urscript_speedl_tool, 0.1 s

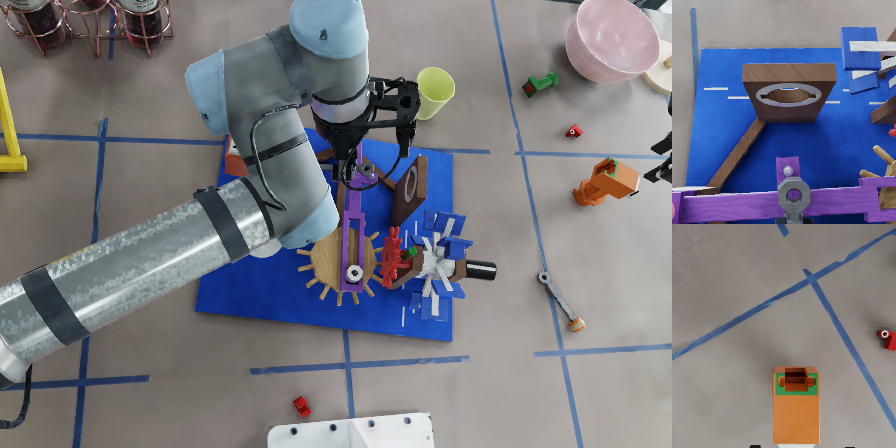R 702 675 402, 0 100 0, 44 0 90, 58. L 169 707 360, 29 96 -3, -9 0 -100, 14. Camera 850, 19 92 34, 98 -20 0

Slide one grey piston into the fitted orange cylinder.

speedl(in_tool([0.000, 0.000, 0.000, 0.00, 0.00, 0.00]), a=5) # right
rq_move(84) # right
speedl(in_tool([-0.003, -0.001, -0.002, 0.00, 0.00, 0.00]), a=5) # left
rq_move(255) # left
